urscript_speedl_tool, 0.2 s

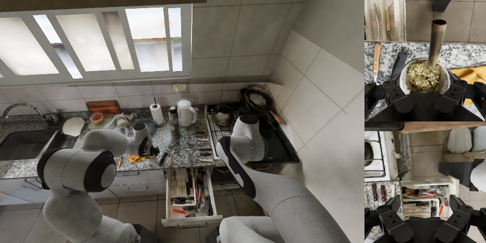R 257 769 388, 2 100 -4, 2 -4 -100, 85. L -254 970 539, 1 100 -1, -100 1 -9, 74. Camera 1268, -2 75 67, 100 3 0

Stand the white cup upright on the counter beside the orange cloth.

speedl(in_tool([0.000, 0.000, 0.000, 0.00, 0.00, 0.00]), a=5) # right
rq_move(0) # right
speedl(in_tool([-0.002, 0.000, 0.033, 0.00, 0.00, 0.00]), a=5) # left
rq_move(154) # left
